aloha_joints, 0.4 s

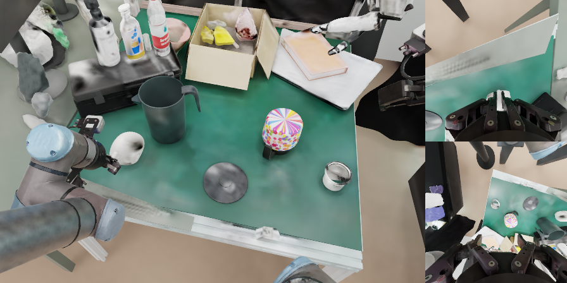R joints 45 -126 110 -95 -70 -42, 381 -367 434, 48 0 -88, -2 100 -1, 87. L joints 67 -85 141 -171 -85 15, 482 272 82, 43 -10 -90, 55 81 18, 12. Camera -3 -7 858, 58 -2 -82, -1 -100 1
[1.178, -1.487, 2.466, -2.987, -1.490, 0.270, 0.14, 0.779, -2.194, 1.916, -1.653, -1.218, -0.735, 1.00]

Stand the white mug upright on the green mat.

[1.136, -1.635, 2.349, -2.632, -1.414, 0.330, 0.00, 0.779, -2.194, 1.916, -1.653, -1.218, -0.735, 1.00]
